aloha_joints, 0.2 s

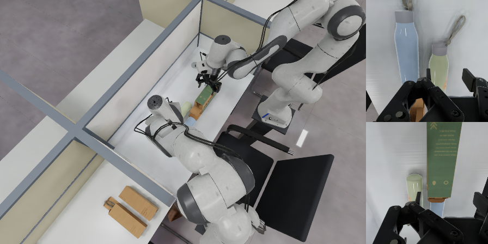R joints -105 23 124 -149 -12 141 -58, 402 -199 197, 1 21 -98, -100 7 1, 87. L joints -24 17 -8 -120 -14 141 73, 500 48 136, -2 -20 -98, 100 -8 -1, 57. Camera 223 363 1166, 19 -31 -93, -86 -52 0
[-0.413, 0.304, -0.135, -2.100, -0.248, 2.465, 1.274, 0.66, -1.832, 0.400, 2.160, -2.604, -0.218, 2.462, -1.004, 0.99]

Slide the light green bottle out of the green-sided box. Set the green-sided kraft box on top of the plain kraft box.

[-0.413, 0.304, -0.135, -2.100, -0.248, 2.465, 1.274, 0.65, -1.832, 0.406, 2.161, -2.591, -0.226, 2.445, -1.002, 1.00]
